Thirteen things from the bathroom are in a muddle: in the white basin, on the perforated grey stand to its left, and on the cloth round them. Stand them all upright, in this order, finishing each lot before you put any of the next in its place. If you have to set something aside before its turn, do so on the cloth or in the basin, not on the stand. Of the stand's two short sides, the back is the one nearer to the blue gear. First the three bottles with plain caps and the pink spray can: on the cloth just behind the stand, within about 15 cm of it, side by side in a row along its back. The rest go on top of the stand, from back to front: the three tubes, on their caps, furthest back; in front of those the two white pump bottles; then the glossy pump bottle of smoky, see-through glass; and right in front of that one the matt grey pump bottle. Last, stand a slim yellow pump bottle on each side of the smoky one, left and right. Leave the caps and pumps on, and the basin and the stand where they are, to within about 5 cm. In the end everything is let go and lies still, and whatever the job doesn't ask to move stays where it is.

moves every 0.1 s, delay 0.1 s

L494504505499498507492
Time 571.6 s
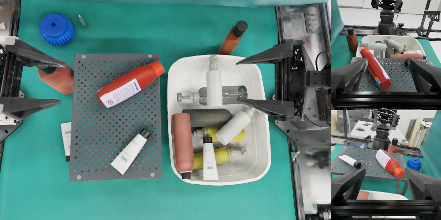C579 R543603286400507500499486599066 L460608283599515500501492400065

L488508510498496514492
L483506513497493518495
L481504514497492518500
L478503513499492518500
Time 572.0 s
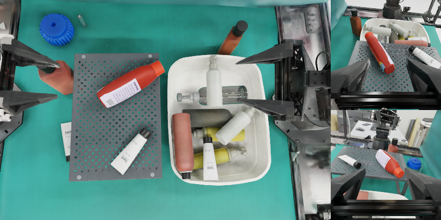C579 R543603286400507500499486599066 L454613286594533504508489401058

L476502514499492518500
L474502513499492518500
L473501513498491517500
L472503512499491517500
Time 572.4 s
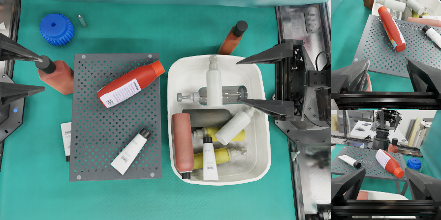C579 R543603286400507500499486599066 L444617290583555512521489403058

L471504512499491517500
L473505512499491517500
L477505511499492515500
L485502508500495510500
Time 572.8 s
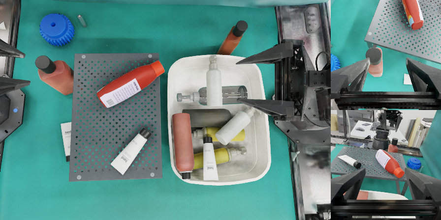C579 R543603286400507500499486599066 L433621294567572518533493406058

L494504508501496507500
L500507506501498505500
L502507506501498505500
L502507505501498504500
